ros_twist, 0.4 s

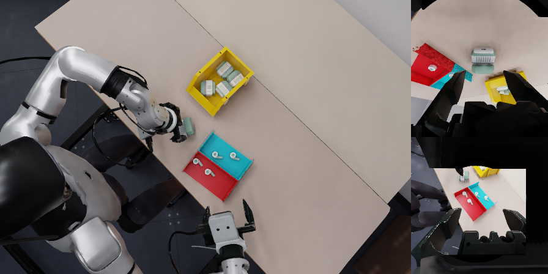R 230 -252 158, 47 61 -63, 86 -47 19, 82. L 284 -11 62, 28 -15 -95, 45 89 0, 71. Camera 232 -182 838, 10 13 -99, 75 -66 -1

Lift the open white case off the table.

right_twist: {linear: {x: 0.000, y: 0.000, z: 0.000}, angular: {x: 0.00, y: 0.00, z: 0.00}}
right_gripper: {position: 0.082}
left_twist: {linear: {x: 0.002, y: -0.005, z: -0.038}, angular: {x: 0.00, y: 0.00, z: 0.00}}
left_gripper: {position: 0.070}
